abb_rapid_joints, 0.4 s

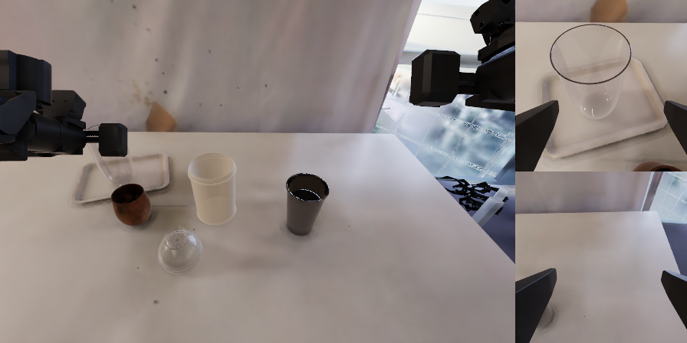R joints -1 70 75 -44 -1 1, 356 -303 322, 78 1 -62, 0 -100 -3, 86. L joints 3 92 57 -6 0 0, 448 324 161, 77 4 -64, 5 -100 0, 86. Camera -2 -14 461, 78 -2 -63, 0 -100 3
T_ROB_R: MoveAbsJ [-0.8,70.1,75.4,-43.8,-1.2,0.8], vmax, fine, tool0;
T_ROB_R: g_MoveTo 86.0;
T_ROB_L: MoveAbsJ [2.8,91.8,57.4,-5.5,-0.3,0.1], vmax, fine, tool0;
T_ROB_L: g_MoveTo 85.8;

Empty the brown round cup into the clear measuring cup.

T_ROB_L: MoveAbsJ [-4.2,84.2,35.2,13.7,-0.3,0.1], vmax, fine, tool0;
T_ROB_L: g_MoveTo 85.9;
